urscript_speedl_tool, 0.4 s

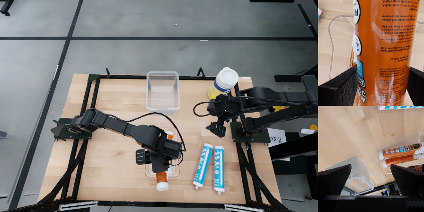R 235 701 235, -41 91 0, -37 -17 -91, 79. L 4 768 66, 13 95 -28, -99 10 -14, 46. Camera 920, 0 92 40, 100 0 0

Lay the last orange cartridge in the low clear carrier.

speedl(in_tool([0.000, 0.000, 0.000, 0.00, 0.00, 0.00]), a=5) # right
rq_move(0) # right
speedl(in_tool([-0.008, -0.008, 0.048, 0.00, 0.02, 0.12]), a=5) # left
rq_move(174) # left
